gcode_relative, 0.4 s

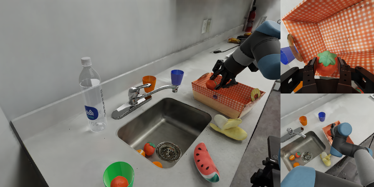R 455 -272 115, 48 -11 -87, -74 47 -47, 41. Camera 250 454 457, 59 -62 -51, -73 -68 -1

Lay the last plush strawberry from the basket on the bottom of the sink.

G91 G1 X-4.7 Y1.4 Z21.7 A0.0 B0.0 C0.0 S1.9
